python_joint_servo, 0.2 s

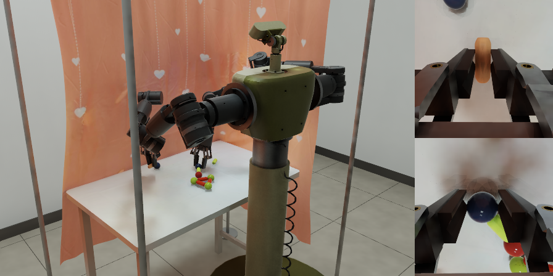R joints -4 113 -31 -36 -62 -62 -53, 483 -39 32, 0 17 -99, -96 -29 -5, 33. L joints -143 -92 141 -63 -41 89 27, 569 183 76, 10 -18 -98, -95 -30 -5, 17. Camera -988 1149 863, 72 -60 -34, -64 -77 0
right.servo_j([-0.066, 1.968, -0.537, -0.636, -1.076, -1.084, -0.928])
right.gripper.move(0.033)
left.servo_j([-2.494, -1.604, 2.462, -1.091, -0.718, 1.551, 0.470])
left.gripper.move(0.017)

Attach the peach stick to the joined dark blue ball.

right.servo_j([-0.068, 1.978, -0.532, -0.619, -1.074, -1.095, -0.929])
right.gripper.move(0.025)
left.servo_j([-2.473, -1.654, 2.551, -1.184, -0.712, 1.560, 0.584])
left.gripper.move(0.003)
